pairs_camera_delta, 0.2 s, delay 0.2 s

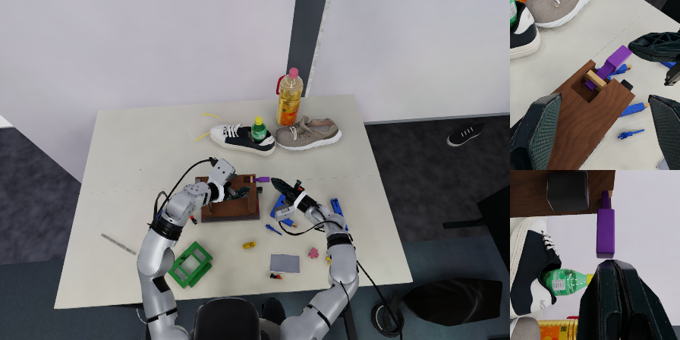R 58 33 904, -77 -57 30, 2 -49 -87, 0. L -41 35 856, 68 -20 71, 67 56 -48, 59. Camera 1035, 1 -47 -88

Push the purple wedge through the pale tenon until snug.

R: position x=-8 y=+1 z=+2 rotation rx=-0.5 ry=+0.4 rz=+0.6 | L: position x=+0 y=+0 z=+0 grip=+1
